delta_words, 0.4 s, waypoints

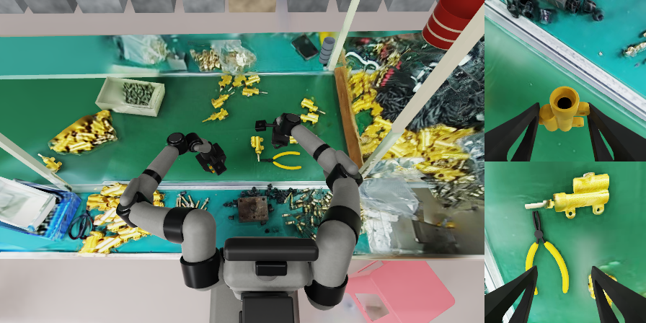R 137 1099 672, -14 99 0, 11 1 99, 62. L -117 1099 548, 24 96 -15, -83 13 -55, 54. Camera 1196, -1 89 46, 100 1 0

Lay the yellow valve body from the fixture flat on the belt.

R right 20 down 3 away 6 tipaway 2 cw 18 tipleft 5 open 1 L left 23 down 1 away 32 tipaway 9 cw 4 tipleft 6 close 41
